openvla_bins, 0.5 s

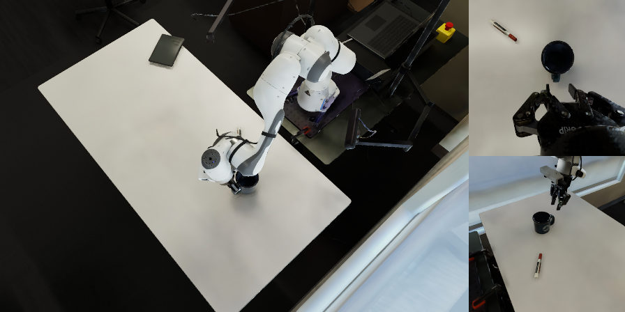R -14 116 1559, 19 31 93, 63 69 -36, 53. Camera 1587, 0 -45 -89

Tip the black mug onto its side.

127 131 127 128 129 130 152
